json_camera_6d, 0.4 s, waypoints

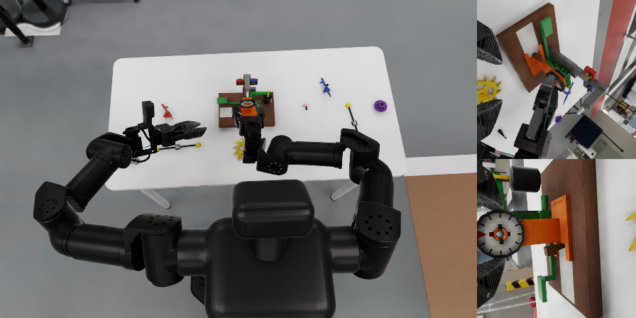R 34 -211 1258, -6 -68 73, -100 1 -7, 58. L -133 -117 1193, 85 -25 47, 53 41 -74, 44. Camera 1250, -1 -30 -95
{"right": {"position": [0.034, -0.211, 1.258], "rotation": [-0.041, 0.737, 0.675, -0.998, 0.008, -0.068], "gripper": 0.058}, "left": {"position": [-0.133, -0.117, 1.193], "rotation": [0.007, -0.878, -0.478, 0.529, 0.409, -0.744], "gripper": 0.044}}

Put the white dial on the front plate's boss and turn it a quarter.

{"right": {"position": [0.033, -0.211, 1.258], "rotation": [0.019, 0.736, 0.677, -1.000, 0.028, -0.003], "gripper": 0.017}, "left": {"position": [-0.133, -0.116, 1.193], "rotation": [0.007, -0.879, -0.477, 0.530, 0.408, -0.744], "gripper": 0.045}}
